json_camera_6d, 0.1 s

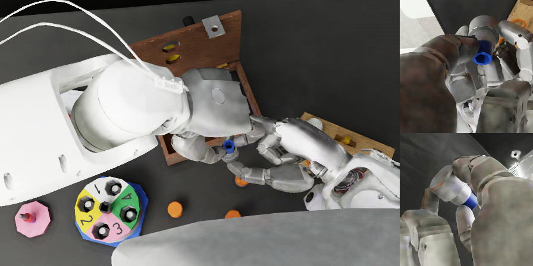R 46 31 687, -94 19 27, 10 94 -32, 25, tips -46 -81 195, -45 -113 195, -22 -77 97, -3 -81 92, 17 -86 82. L 42 21 658, 11 39 91, 82 -55 14, 11, tips -39 91 190, -39 111 191, -17 81 98, 1 83 91, 21 85 83. Camera 899, 0 -27 -96
{"right": {"position": [0.046, 0.031, 0.687], "rotation": [0.315, 0.272, 0.909, 0.102, 0.943, -0.317], "gripper": 0.025, "thumb": [-0.046, -0.081, 0.195], "index": [-0.045, -0.113, 0.195], "middle": [-0.022, -0.077, 0.097], "ring": [-0.003, -0.081, 0.092], "little": [0.017, -0.086, 0.082]}, "left": {"position": [0.042, 0.021, 0.658], "rotation": [-0.560, -0.736, 0.380, 0.821, -0.554, 0.137], "gripper": 0.011, "thumb": [-0.039, 0.091, 0.190], "index": [-0.039, 0.111, 0.191], "middle": [-0.017, 0.081, 0.098], "ring": [0.001, 0.083, 0.091], "little": [0.021, 0.085, 0.083]}}

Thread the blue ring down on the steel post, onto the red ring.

{"right": {"position": [0.046, 0.031, 0.687], "rotation": [0.315, 0.272, 0.909, 0.102, 0.943, -0.317], "gripper": 0.000, "thumb": [-0.046, -0.081, 0.195], "index": [-0.045, -0.113, 0.195], "middle": [-0.022, -0.077, 0.097], "ring": [-0.003, -0.081, 0.091], "little": [0.017, -0.086, 0.082]}, "left": {"position": [0.037, 0.014, 0.644], "rotation": [-0.561, -0.736, 0.379, 0.821, -0.555, 0.135], "gripper": 0.000, "thumb": [-0.039, 0.091, 0.190], "index": [-0.039, 0.111, 0.191], "middle": [-0.018, 0.081, 0.098], "ring": [0.001, 0.083, 0.091], "little": [0.021, 0.085, 0.083]}}
